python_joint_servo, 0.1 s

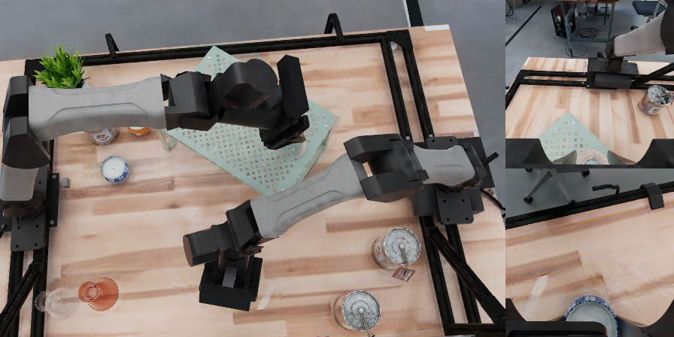R joints 16 141 107 -39 -28 -58, -176 18 25, -51 13 -85, 22 97 1, 60. L joints 4 120 112 -24 2 1, 65 -120 238, 7 -85 -53, -100 -9 0, 38. Camera -267 -17 993, 32 -2 -95, -5 -100 0
right.servo_j([0.276, 2.458, 1.866, -0.683, -0.481, -1.016])
right.gripper.move(0.060)
left.servo_j([0.076, 2.092, 1.963, -0.426, 0.027, 0.012])
left.gripper.move(0.038)

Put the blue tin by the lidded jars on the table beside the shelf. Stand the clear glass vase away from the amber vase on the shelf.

right.servo_j([0.278, 2.455, 1.854, -0.678, -0.483, -1.019])
right.gripper.move(0.054)
left.servo_j([0.074, 2.085, 1.960, -0.424, 0.017, 0.008])
left.gripper.move(0.032)
